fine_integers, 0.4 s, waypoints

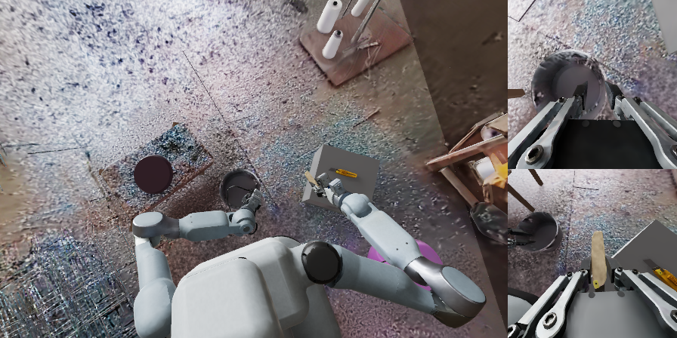R 226 -414 273, 52 14 -84, 24 -97 -1, 26. L 273 -138 155, 37 -29 -88, -76 -64 -11, 31. Camera 158 -92 1418, 19 -7 -98, -35 -94 0
22636,-41360,27347,-29227,-3494,-8564,2586,27301,-13831,15521,26531,-12832,7205,3130

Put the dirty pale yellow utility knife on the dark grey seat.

18150,-48858,24030,-29663,-2196,-8548,0,27307,-13836,15525,26536,-12824,7186,3202
